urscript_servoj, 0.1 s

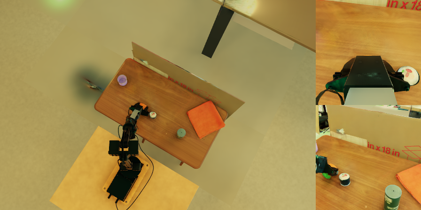R joints 30 4 56 -126 21 143, 276 107 22, 69 7 -72, 12 -99 2, 35. Camera 53 -111 1254, 21 12 -97, 50 -87 0
servoj([0.5214, 0.0752, 0.9779, -2.1956, 0.3749, 2.5000])
rq_move(82)

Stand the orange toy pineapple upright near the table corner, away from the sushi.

servoj([0.5400, -0.0251, 0.9413, -1.7298, 0.3208, 2.0429])
rq_move(255)
